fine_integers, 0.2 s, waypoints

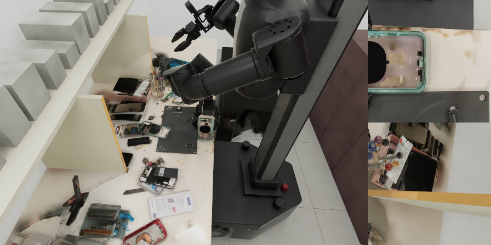R 376 -346 253, 78 20 -59, 25 -97 0, 92. L 178 4 5, -1 18 -98, 100 0 -1, 75. Camera 223 791 886, 5 -68 -73, -100 -8 0
37554,-34624,25292,-26816,-3407,-13561,9240,17754,429,519,-21214,-21256,-1882,7502

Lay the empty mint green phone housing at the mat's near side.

37554,-34624,25292,-26815,-3407,-13560,9240,17728,396,507,-21201,-21313,-1872,6440
